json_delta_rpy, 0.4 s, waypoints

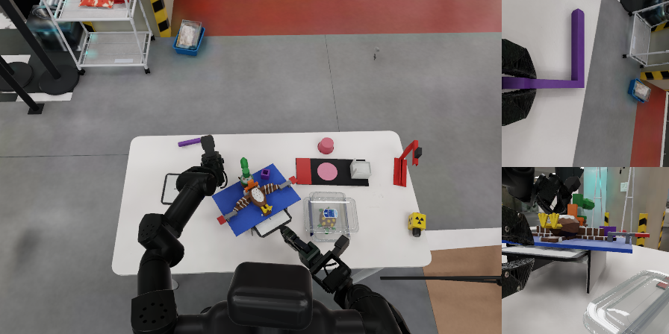R 342 -83 112, 73 60 -32, -23 -22 -95, 18. L 707 188 22, 70 16 -69, 22 -98 0, 12. Camera 1 41 1280, 45 -2 -89, -3 -100 1

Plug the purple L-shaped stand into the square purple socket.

{"right": {"position": {"x": -15.5, "y": 14.3, "z": -4.7}, "grip": 0.18}, "left": {"rotation": {"roll": 0.2, "pitch": 0.7, "yaw": 0.1}, "grip": 0.00}}
